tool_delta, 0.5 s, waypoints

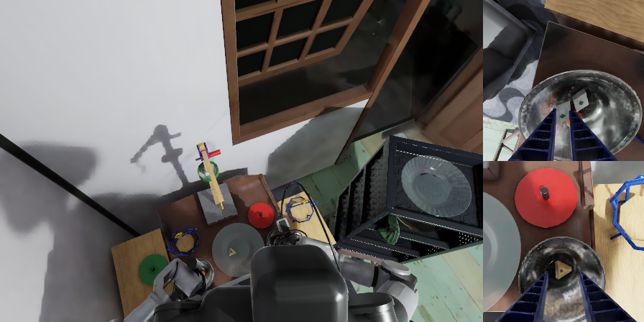R 157 1255 275, -19 86 47, 93 0 38, 39. L -200 1307 105, 0 100 0, -65 0 76, 18. Camera 1342, -1 89 46, 100 1 0

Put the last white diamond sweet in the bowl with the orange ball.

R500500500500500500501 L500500505500500500492
